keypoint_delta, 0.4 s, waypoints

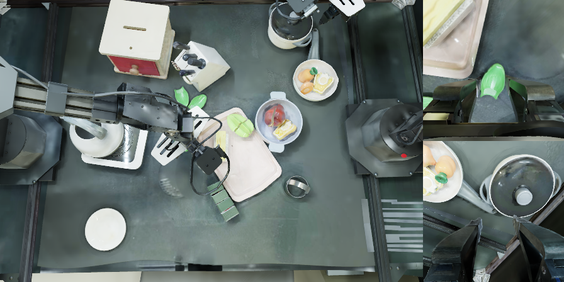R 252 567 424, -1 100 2, -54 -2 84, 37. L -73 696 140, 0 100 -1, -67 -1 -74, 29. Camera 708, 1 98 20, 100 -1 0

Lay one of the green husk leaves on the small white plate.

R500500500502500496497500504 L461413450506501510489501491
